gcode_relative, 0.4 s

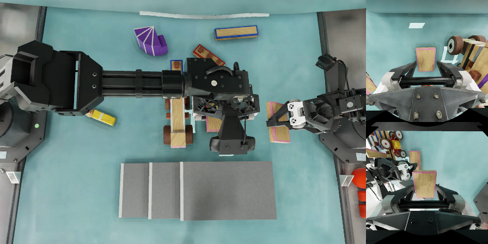R -14 -233 99, -5 60 -80, 3 -80 -60, 63. L 28 -94 44, 0 2 -100, -2 100 2, 66. Camera -131 8 668, 21 -1 -98, 0 -100 1

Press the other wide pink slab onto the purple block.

T1 G91 G1 X0.2 Y0.1 Z-0.4 A-0.2 B-0.1 C-0.2 S22.3
T2 G91 G1 X-0.4 Y-0.4 Z0.0 A0.0 B0.0 C0.0 S66.6
